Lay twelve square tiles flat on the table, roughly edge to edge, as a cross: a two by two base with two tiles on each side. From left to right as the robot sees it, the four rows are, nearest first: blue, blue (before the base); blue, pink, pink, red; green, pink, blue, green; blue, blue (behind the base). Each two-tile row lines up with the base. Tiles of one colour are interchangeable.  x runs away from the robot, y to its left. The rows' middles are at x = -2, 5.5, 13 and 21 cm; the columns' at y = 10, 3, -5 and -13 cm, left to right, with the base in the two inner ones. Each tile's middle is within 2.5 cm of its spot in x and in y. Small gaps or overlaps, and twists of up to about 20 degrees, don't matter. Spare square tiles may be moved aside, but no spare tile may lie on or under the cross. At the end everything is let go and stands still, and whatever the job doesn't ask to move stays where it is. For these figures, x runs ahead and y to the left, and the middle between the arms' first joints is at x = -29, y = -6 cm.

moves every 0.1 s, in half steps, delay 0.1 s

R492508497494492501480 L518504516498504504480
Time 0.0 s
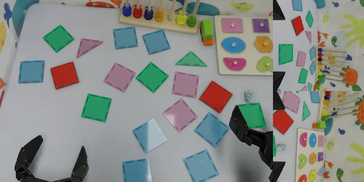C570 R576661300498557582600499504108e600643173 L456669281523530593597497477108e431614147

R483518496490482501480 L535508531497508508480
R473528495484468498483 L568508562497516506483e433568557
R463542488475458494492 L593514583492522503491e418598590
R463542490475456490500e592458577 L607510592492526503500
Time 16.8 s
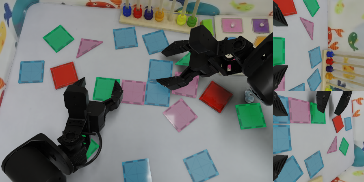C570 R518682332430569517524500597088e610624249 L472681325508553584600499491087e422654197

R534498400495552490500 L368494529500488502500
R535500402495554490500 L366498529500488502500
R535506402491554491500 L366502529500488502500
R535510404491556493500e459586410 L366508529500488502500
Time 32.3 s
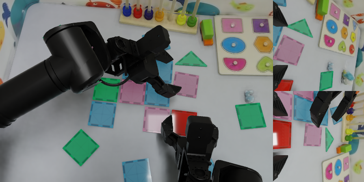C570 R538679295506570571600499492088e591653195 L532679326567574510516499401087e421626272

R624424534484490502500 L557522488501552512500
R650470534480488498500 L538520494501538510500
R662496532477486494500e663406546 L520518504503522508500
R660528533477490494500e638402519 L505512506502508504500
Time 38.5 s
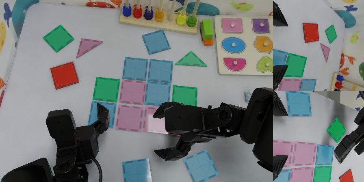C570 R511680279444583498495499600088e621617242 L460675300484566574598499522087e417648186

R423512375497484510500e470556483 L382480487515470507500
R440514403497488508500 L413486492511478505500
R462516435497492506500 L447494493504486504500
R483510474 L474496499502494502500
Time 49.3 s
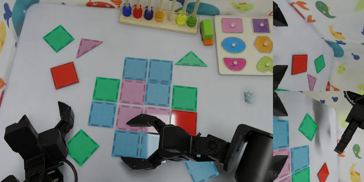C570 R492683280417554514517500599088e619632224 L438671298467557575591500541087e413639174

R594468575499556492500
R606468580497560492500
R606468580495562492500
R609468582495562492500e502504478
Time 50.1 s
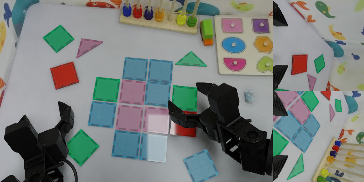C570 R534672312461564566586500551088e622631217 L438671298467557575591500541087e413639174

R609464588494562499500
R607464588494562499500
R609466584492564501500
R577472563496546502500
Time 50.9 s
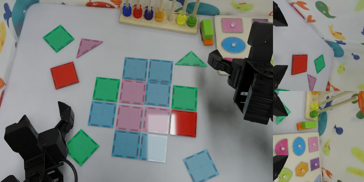C570 R566663335508571570599499489088e610638231 L438671298467557575591500541087e413639174

hold
hold
hold
hold
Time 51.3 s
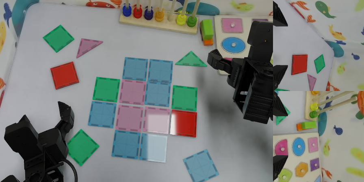C570 R566662336508571570599500489088e609638231 L438671298467557575591500541087e413639174

hold
hold
hold
hold
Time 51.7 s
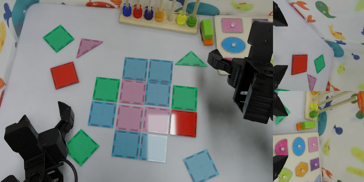C570 R566662336508571570599500489088e609638231 L438671298467557575591500541087e413639174

hold
hold
hold
hold
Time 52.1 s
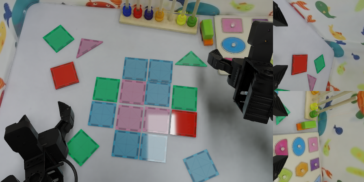C570 R566662336508571570599500489088e609638231 L438671298467557575591500541087e413639174

hold
hold
hold
hold
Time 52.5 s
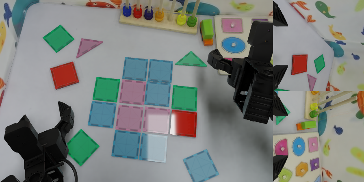C570 R566662336508571570599500489088e609638231 L438671298467557575591500541087e413639174

done
